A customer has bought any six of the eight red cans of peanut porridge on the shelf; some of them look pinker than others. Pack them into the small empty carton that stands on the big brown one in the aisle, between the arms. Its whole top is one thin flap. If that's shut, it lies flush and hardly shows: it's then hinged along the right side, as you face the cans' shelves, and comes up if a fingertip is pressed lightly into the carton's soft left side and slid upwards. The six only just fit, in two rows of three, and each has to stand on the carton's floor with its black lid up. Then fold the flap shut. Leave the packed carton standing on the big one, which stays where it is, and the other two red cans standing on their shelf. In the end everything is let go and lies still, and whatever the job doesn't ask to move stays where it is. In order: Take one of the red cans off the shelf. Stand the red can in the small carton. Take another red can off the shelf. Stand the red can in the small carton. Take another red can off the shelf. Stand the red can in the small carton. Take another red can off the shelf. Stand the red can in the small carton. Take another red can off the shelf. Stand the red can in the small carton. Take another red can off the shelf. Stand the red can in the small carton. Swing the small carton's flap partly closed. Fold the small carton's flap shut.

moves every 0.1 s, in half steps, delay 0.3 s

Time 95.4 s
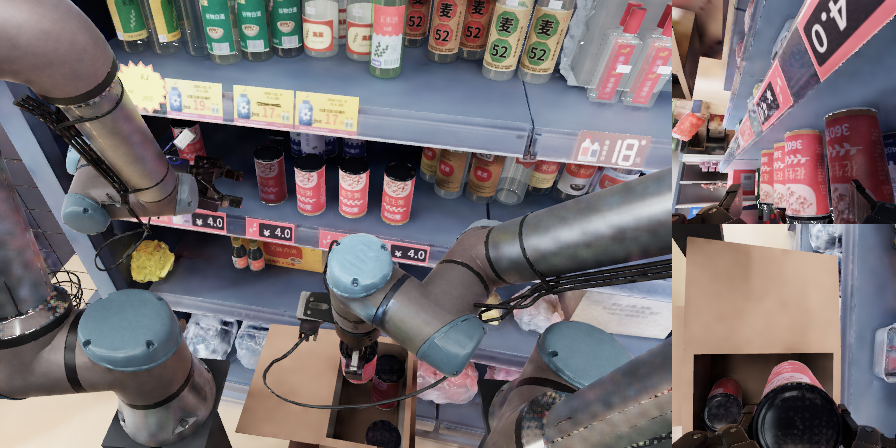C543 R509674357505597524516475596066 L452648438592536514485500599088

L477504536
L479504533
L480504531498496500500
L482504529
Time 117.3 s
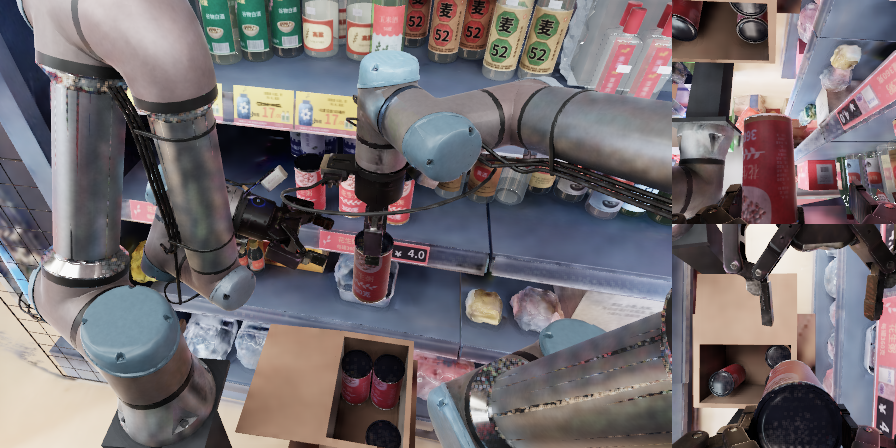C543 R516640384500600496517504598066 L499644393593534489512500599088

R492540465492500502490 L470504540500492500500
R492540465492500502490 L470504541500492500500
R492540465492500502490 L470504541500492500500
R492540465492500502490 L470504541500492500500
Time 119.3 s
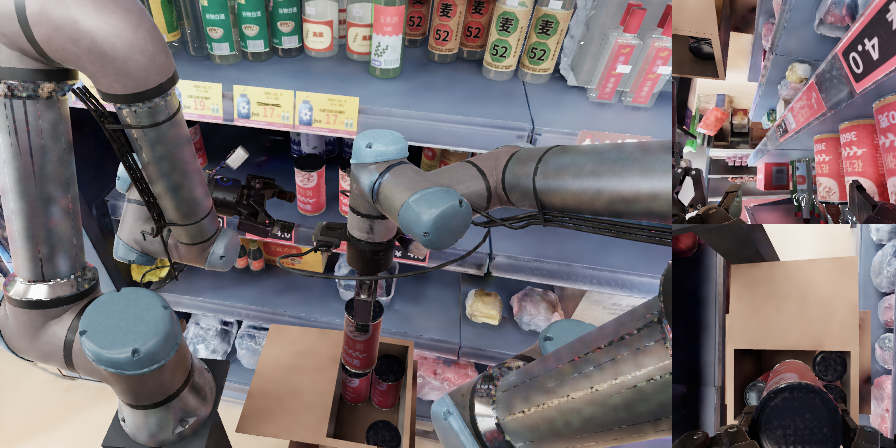C543 R511662365497598482517519597066 L482646417594534504496500600088

R493542467494500499490 L475502543500492500500
R493542469494500499490 L475502543500492500500
R493542471 L477506544500492500500
R495532479 L477506544500492500500
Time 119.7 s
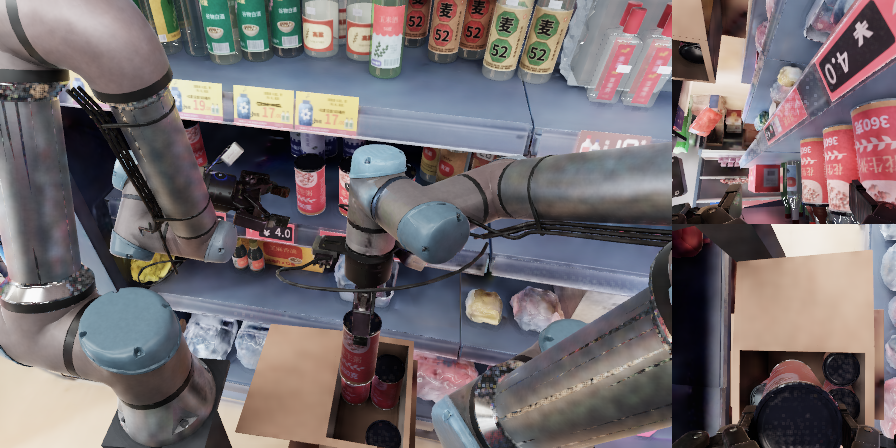C543 R510667362496598479517521596066 L478647422594534507493500600088

R496522484 L475506545500492500500
R497514488 L475506545500492500500
R498508492 L475506545500492502500
R499504494 L477508542498492502500
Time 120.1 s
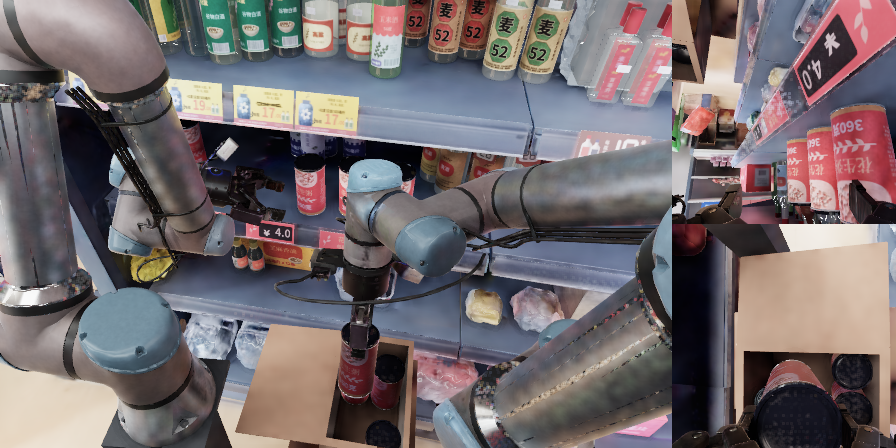C543 R510672359496597477517523596066 L475647427594534510490500599088

L478508540498492502500
L480508537498492500500
L481506535500494500500
L483506533500494500500
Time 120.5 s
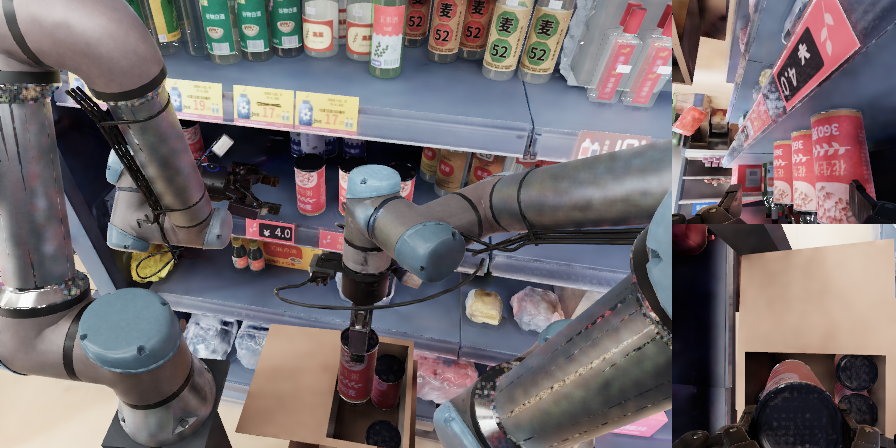C543 R509673358496597477517524596066 L473647432593534512487500599088

L486504528
L487504525
L489506523498496500500
L490506521
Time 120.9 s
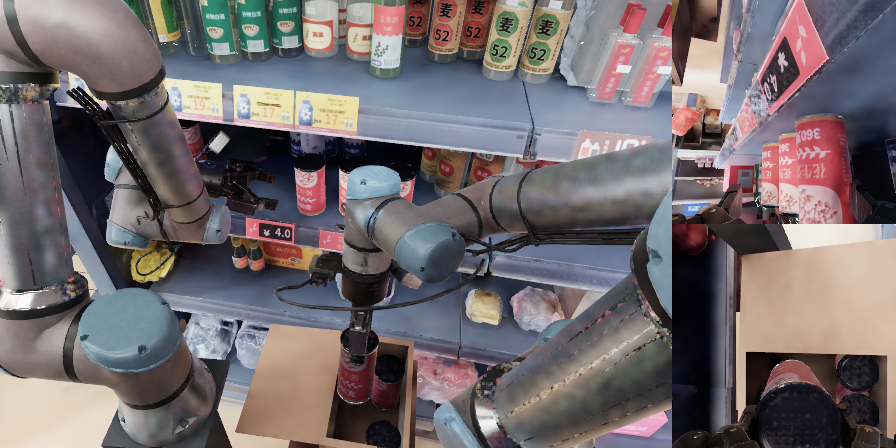C543 R509673357496597476517524596066 L470648436593534515484500599088

L492506520498496500500
L494504518
L495504513
L497504513500496500500
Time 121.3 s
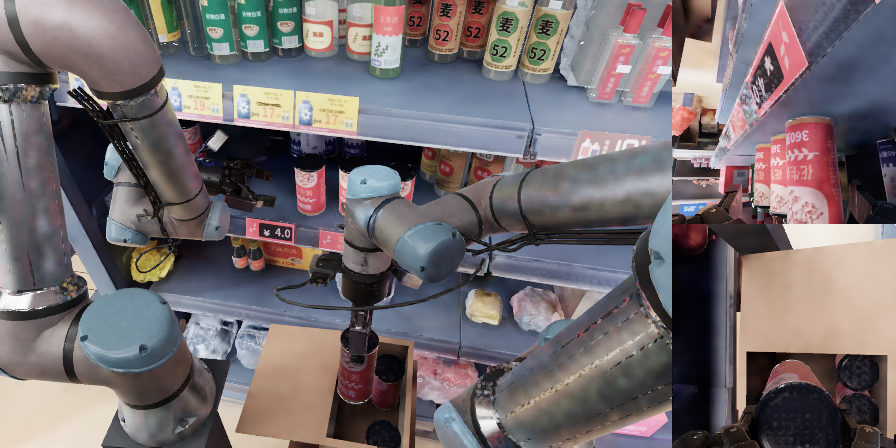C543 R509673357496597476517524596066 L469648439593534516483500598088

L497504513
L497504513
L497504513
L498504511
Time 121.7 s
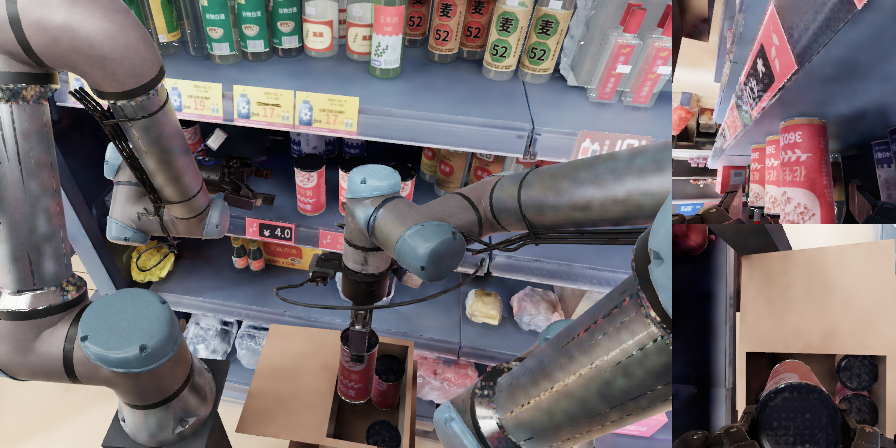C543 R509673357496597476517524596066 L468649441592534517482500598088

L498504511
L498504511498498502500
L498504511
L498506511
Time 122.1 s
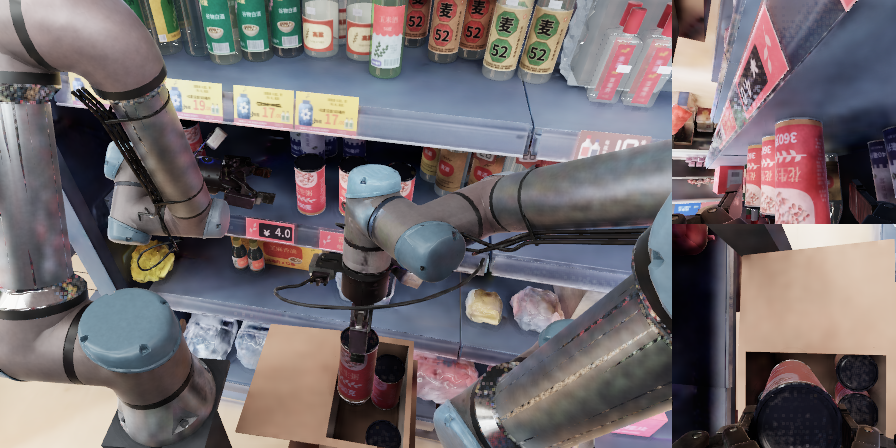C543 R509673357496597477517524596066 L468649442592534518481500598088

L498504509500496500500
L499502506
L499502506
L502504508
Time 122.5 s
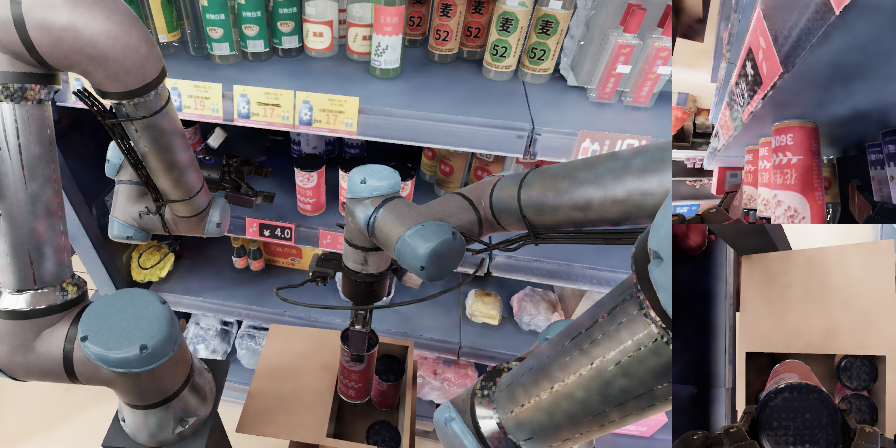C543 R509673358496597477517524596066 L468649443592534518480500598088

L504504507
L504504507
L503504505
L503504505
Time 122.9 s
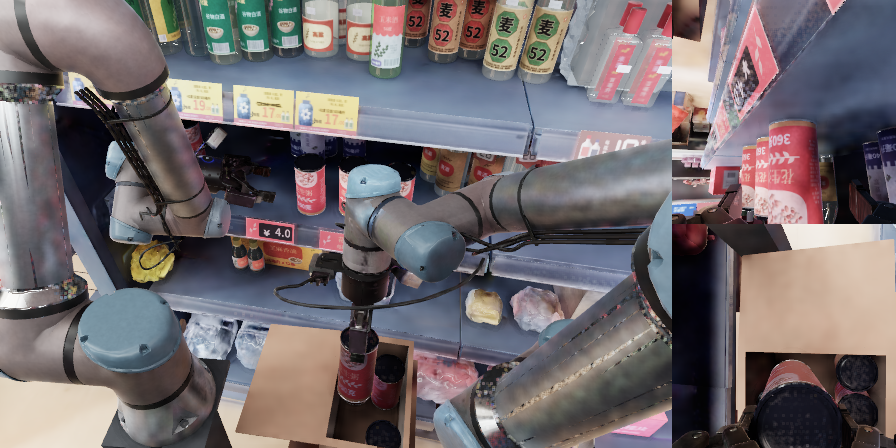C543 R509673358496597477517524596066 L468649444592534520479500598088

L503502503
hold
hold
hold
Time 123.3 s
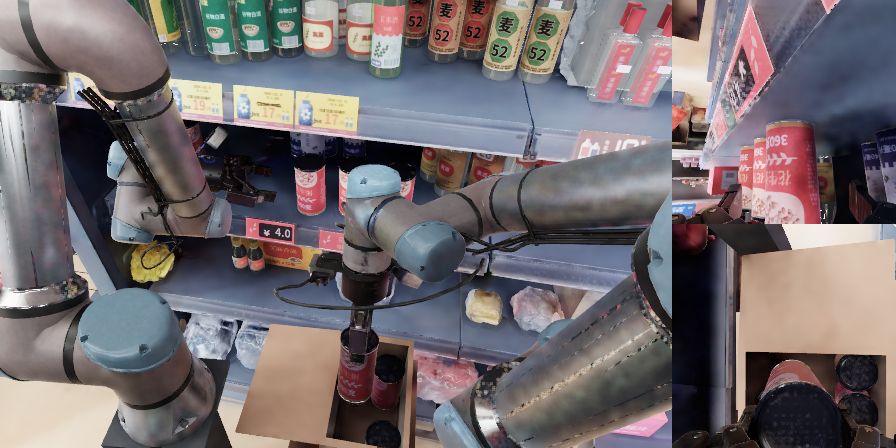C543 R509673357496597477517524596066 L468650445592534520479500598088

hold
R499512496 L504502501
R499524494 L509504502
R498534490 L513504503
R497542488 L517504504
R497546488 L517504504
R497546486 L519504504
R497548486 L519504504
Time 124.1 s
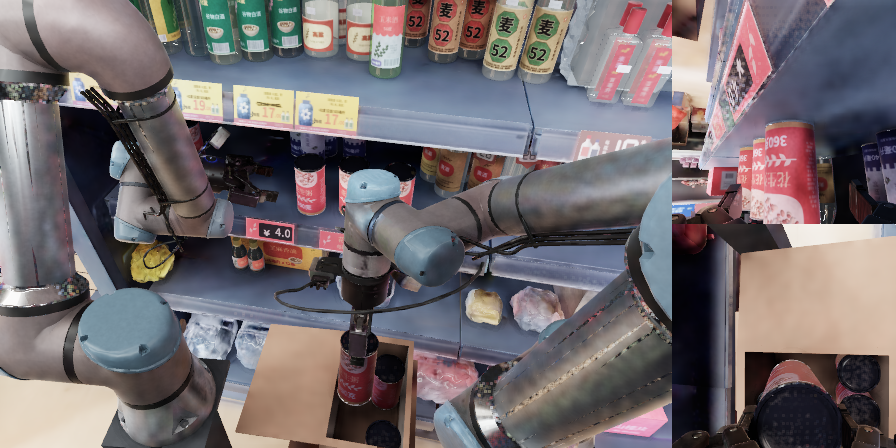C543 R509675357496597477517524596066 L469650445592534520479500598088

R497546486 L519504504
R495546487 L519504504
R493546489 L518504506
R493546489 L518504506
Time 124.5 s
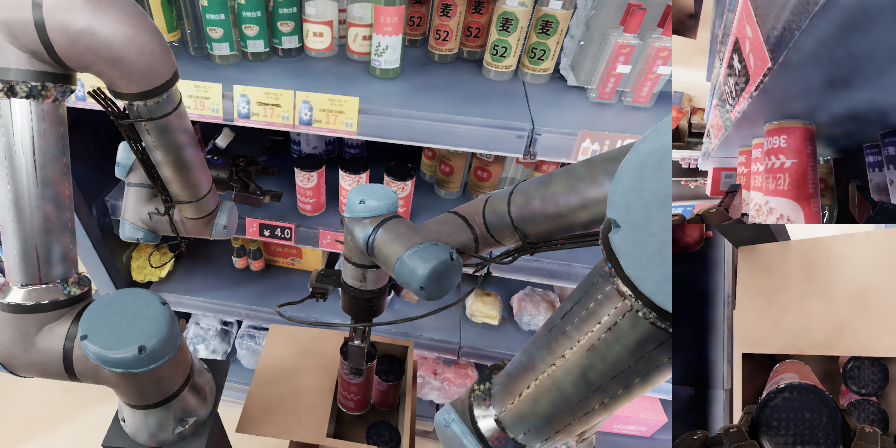C543 R509681355496597477517524596066 L471651446592534520479500598088

R492548490 L520504506
R492548490 L519504504
R491548488 L519506504
R491548488 L519506504
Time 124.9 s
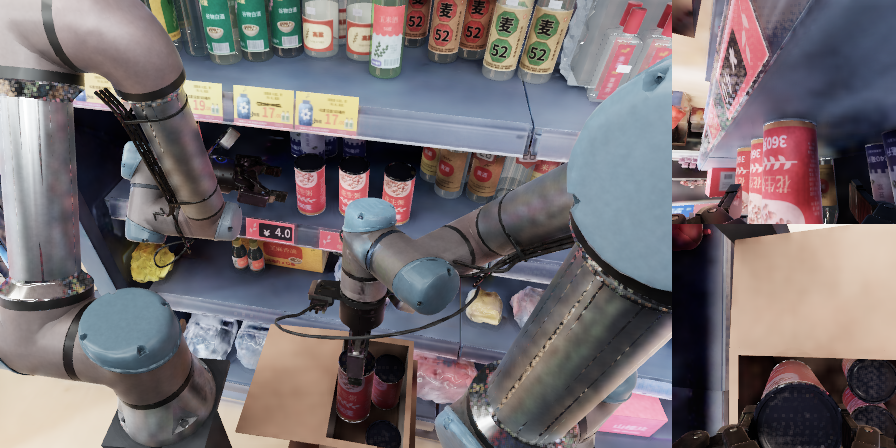C543 R509687354496597477517524596066 L474651447592534520479500598088

R493546487 L519506504
R493546489 L519504504
R495546489 L519504504
R495548489 L519504504
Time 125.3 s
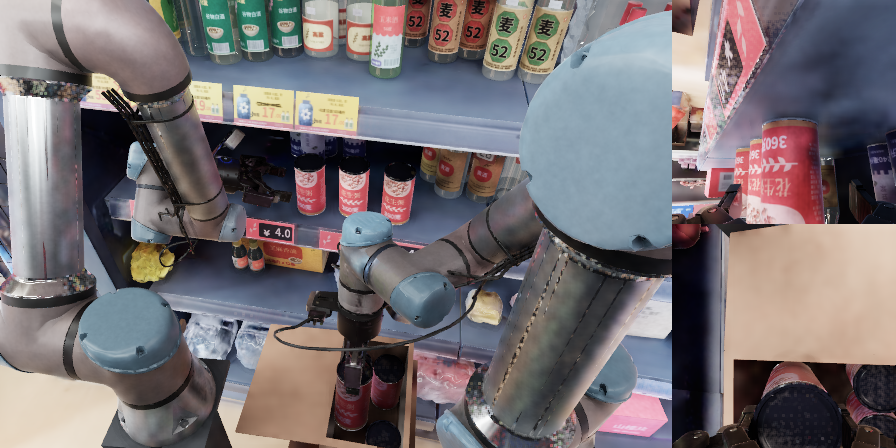C543 R508692353496597477517524596066 L476652447592534520479500598088

R497548488 L519504504
R497548488 L520504506
R497548486 L520504506
R497548486 L520504506
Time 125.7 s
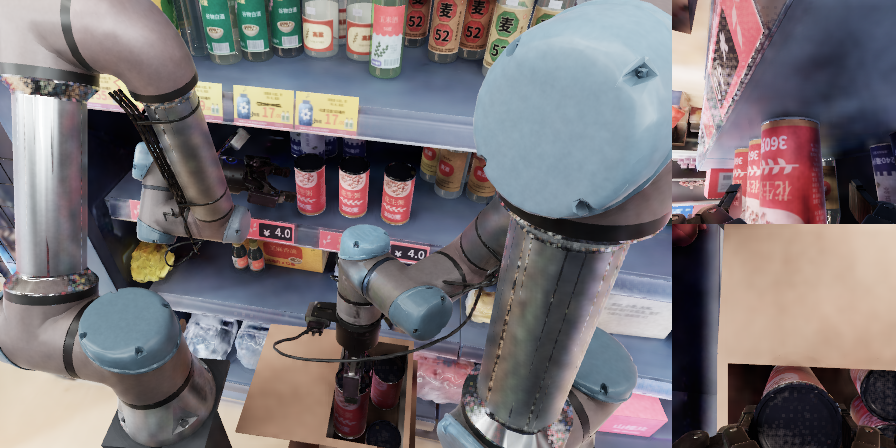C543 R507697352496597477517524596066 L478652448592534520479500598088

R497546488 L517504504
R497548488 L517504504
R497548488 L517504504
R497548488 L519504504
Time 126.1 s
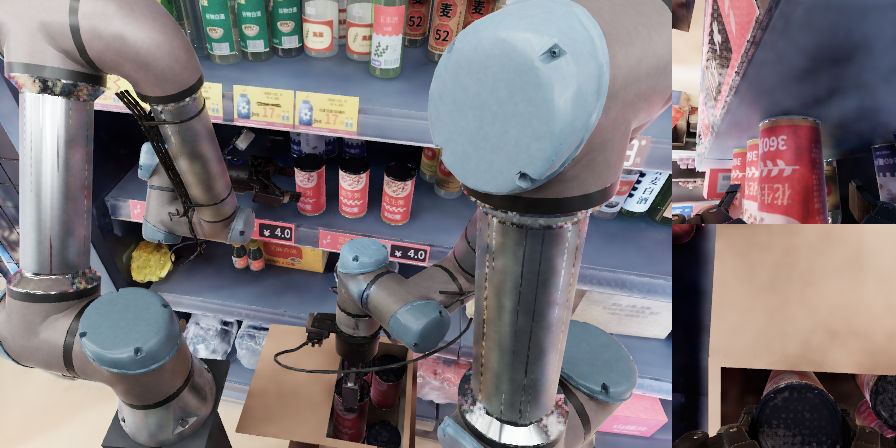C543 R507703350496597477517524596066 L481653448592534520479500598088

R497548486 L519504504
R497548486 L519504504
R497546486 L519504504
R497546488 L519504504
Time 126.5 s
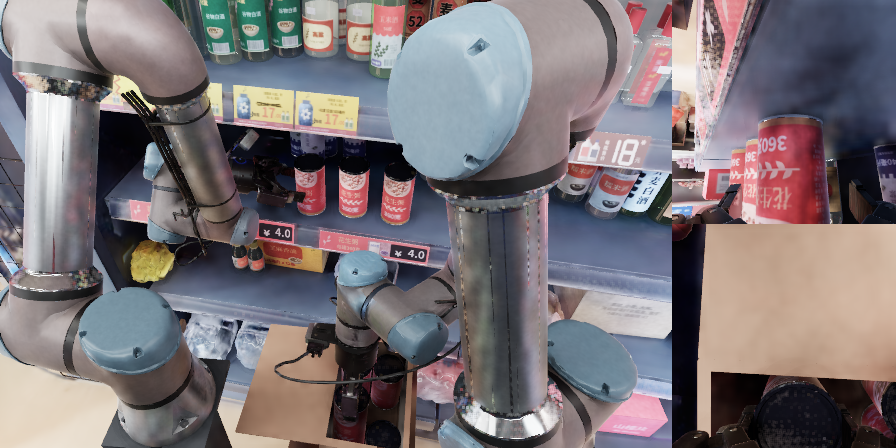C543 R507709349496597477517524596066 L483653449592534520479500598088

R497544488 L519504504
R498538490 L519504504
R498534492 L519504504
R499524494 L519504504
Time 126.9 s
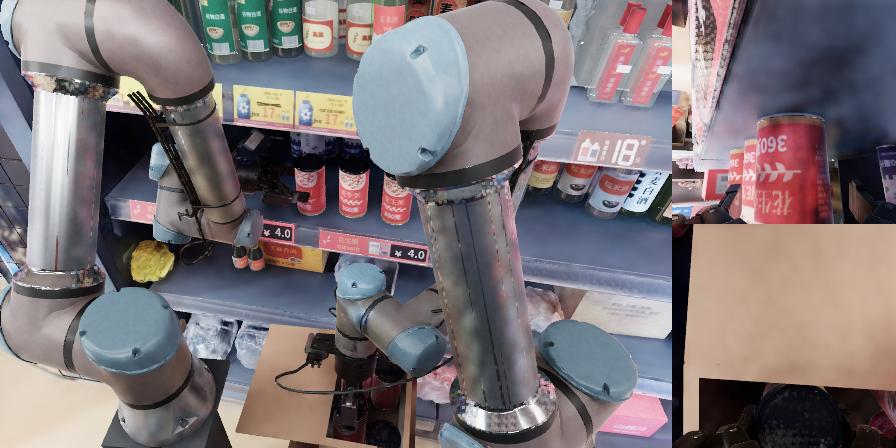C543 R506715347496597477517524596066 L485654449592534520479500598088

R497516497 L519504504
R498508498 L519504504
R498504498 L517504504
R498502500498500502514 L513504503
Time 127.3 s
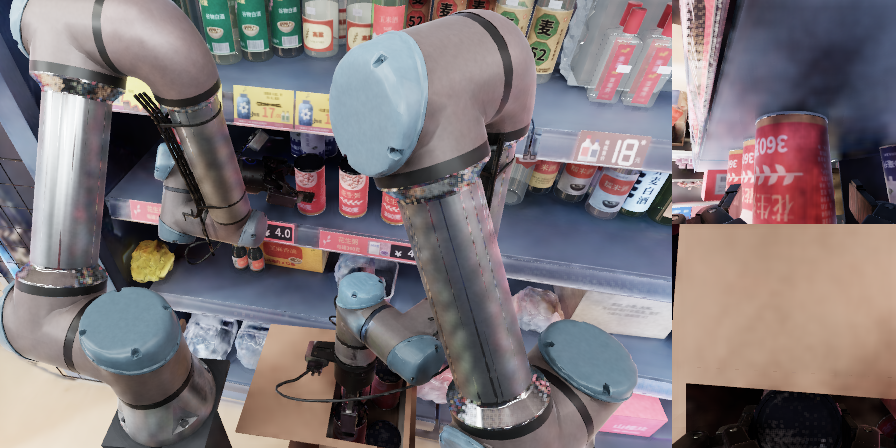C543 R506719346496597476517524596066 L488654450592534520479500598088

R498500500498500502512 L509502502
R498500500498500502512 L504502501500500500460
R500500502500500500512 L502502500500500500460
R500492502500500500510 L502500500500500500460
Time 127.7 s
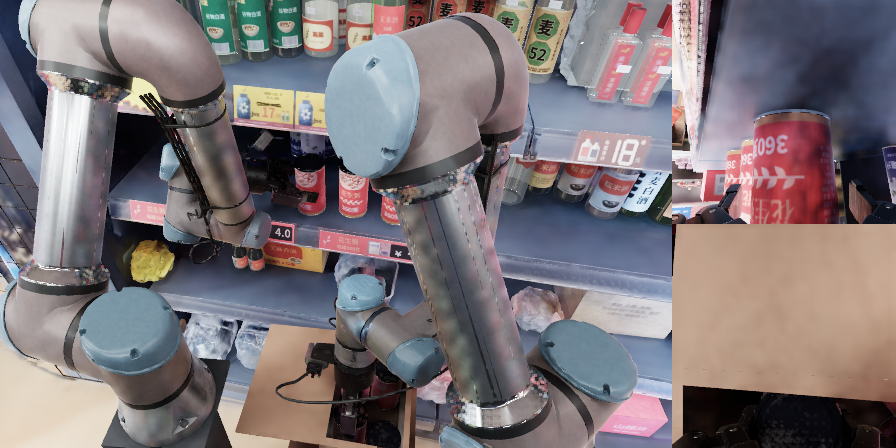C543 R506720346496597476517524596066 L490655450592534520479500598088

R503482503
R503476505 L500500500500500500460
R502472508 L500500500500500500460
R502472508 L500500500500500500460
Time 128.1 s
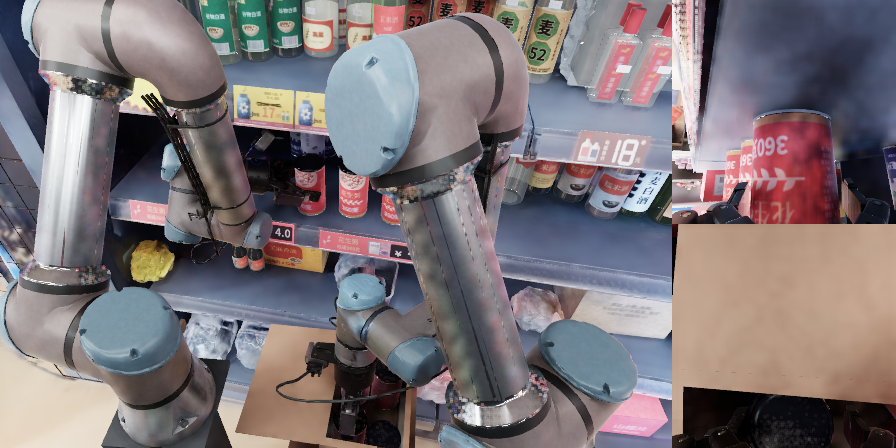C543 R506720346495597476517524596078 L490655451592534520479500598072

R502472508 L500500500500500500460
R501476506
R502472508 L500488500
R504466507 L500476500
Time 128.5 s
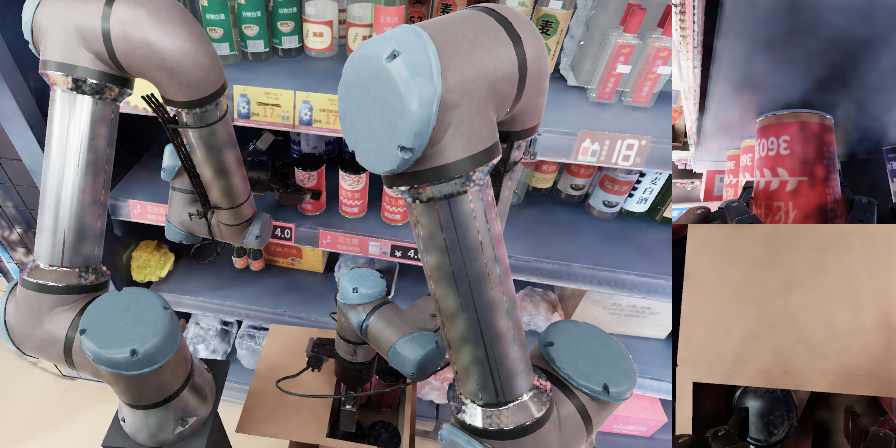C543 R506717347495597476517525595077 L490655451592534520479500598066

R504460509 L500464500
R503456512 L500456500
R502466510 L500464500
R502476508 L500474500
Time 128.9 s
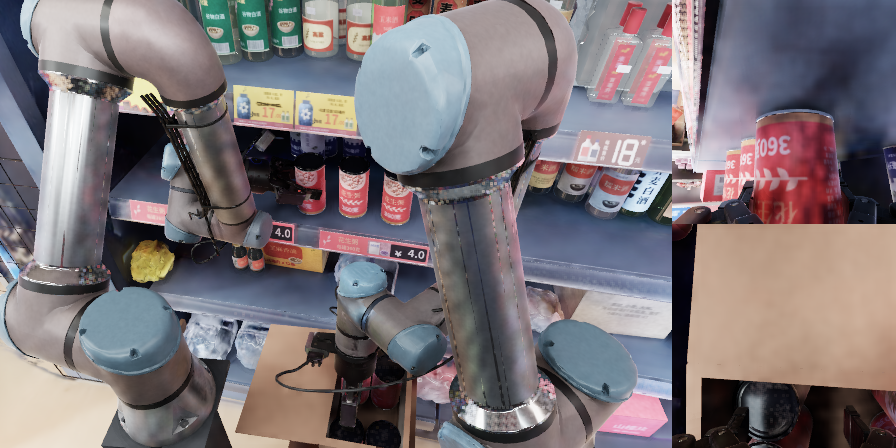C543 R506713347495597476517525595077 L491654451592534520479500598066

R501486506 L500484498
R501492504 L500490498
R500496502 L500494498
hold
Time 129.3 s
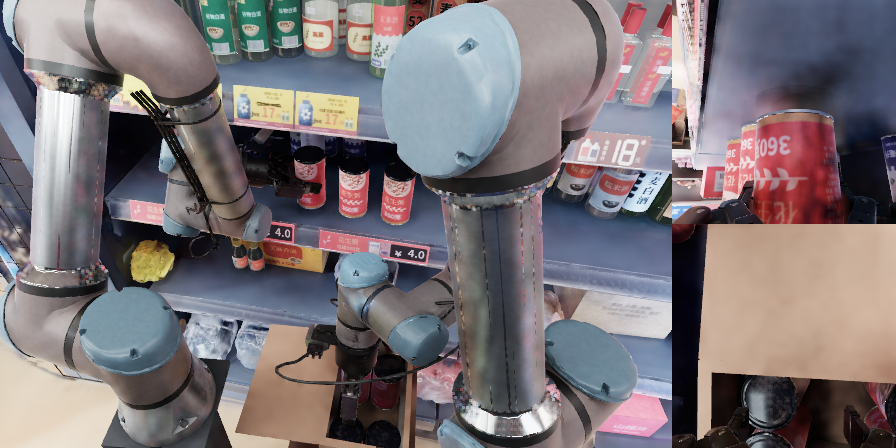C543 R506709348495597476517525595077 L491650451592534520479500598066

hold
hold
hold
hold
